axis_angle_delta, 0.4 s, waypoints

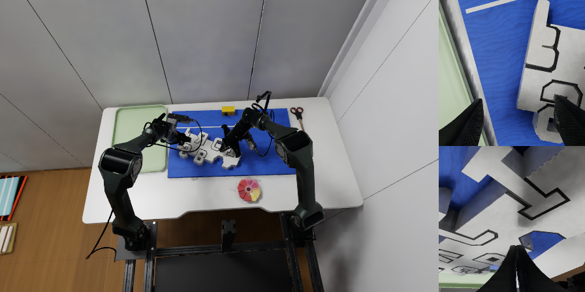R 340 -33 73, -17 51 -84, -95 -31 0, 0. L 394 175 89, 32 -7 -95, -24 -97 -1, 57. Camera -169 14 1057, 47 -3 -88, -6 -100 0

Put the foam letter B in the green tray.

right position: 0.0 0.0 0.0; rotation: -0.16 -0.86 0.49 0.1
left position: -8.4 -9.6 -1.2; rotation: 0.16 0.44 -0.88 14.8; gripper: 6.2
